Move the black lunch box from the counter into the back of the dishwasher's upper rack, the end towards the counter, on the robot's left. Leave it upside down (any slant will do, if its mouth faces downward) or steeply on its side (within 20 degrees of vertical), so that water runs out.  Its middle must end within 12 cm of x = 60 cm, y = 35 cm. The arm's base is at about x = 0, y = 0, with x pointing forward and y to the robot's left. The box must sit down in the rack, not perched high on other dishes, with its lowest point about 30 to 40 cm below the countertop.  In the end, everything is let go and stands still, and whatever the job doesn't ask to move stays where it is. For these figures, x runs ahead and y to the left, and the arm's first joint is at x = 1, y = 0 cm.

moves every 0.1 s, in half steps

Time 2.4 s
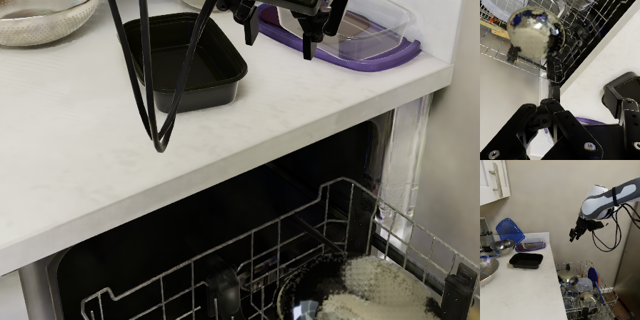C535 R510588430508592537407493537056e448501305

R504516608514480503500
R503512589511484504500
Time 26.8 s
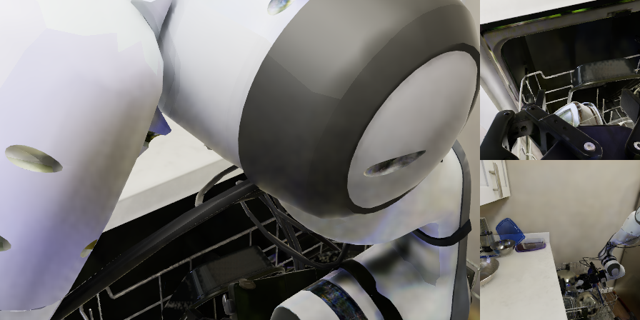C535 R494667418456535583590515542088e498533330

hold
hold
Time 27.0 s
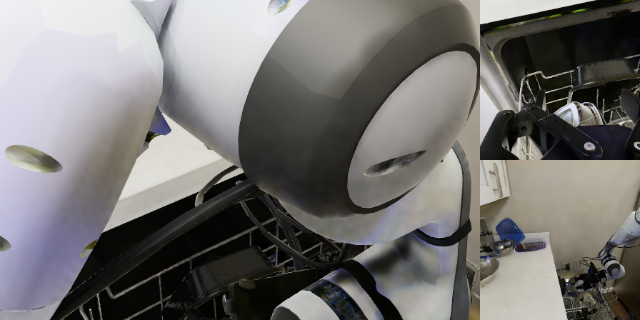C535 R494667418456535583590515542088e498533330

hold
hold
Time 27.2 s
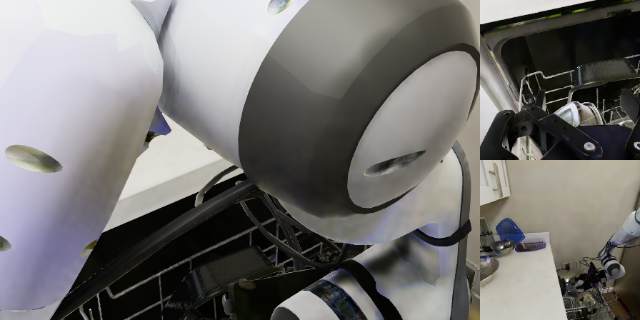C535 R494667418456535583590515542088e498533330

hold
hold
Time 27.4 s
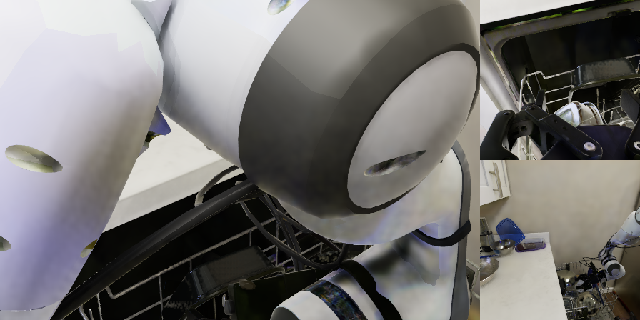C535 R494667418456535583590515542088e498533330

hold
hold
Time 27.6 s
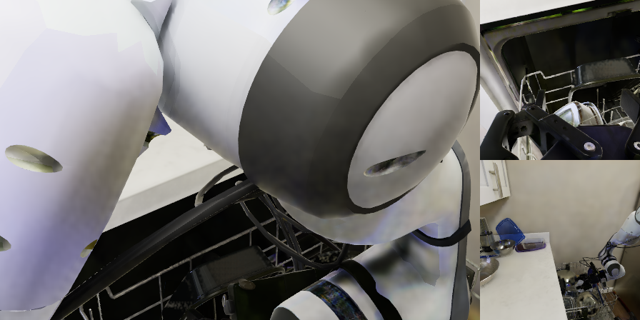C535 R494667418456535583590515542088e498533330

done
